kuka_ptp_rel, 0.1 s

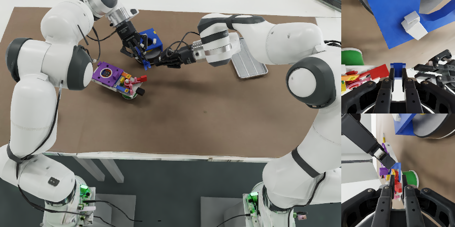R joints -7 27 39 -115 82 138 -46, 511 67 117, -3 92 -39, 8 -39 -92, 15. L joints -26 37 15 -83 -46 79 -11, 526 128 115, -59 -52 -61, 34 -85 39, 16. Camera -181 9 1031, 44 0 -90, 3 -100 2

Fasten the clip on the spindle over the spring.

R: PTP_REL {A1 0.02, A2 -0.02, A3 0.01, A4 -0.01, A5 0.05, A6 0.07, A7 -0.01}
R: GRIP(15.3)
L: GRIP(0.6)
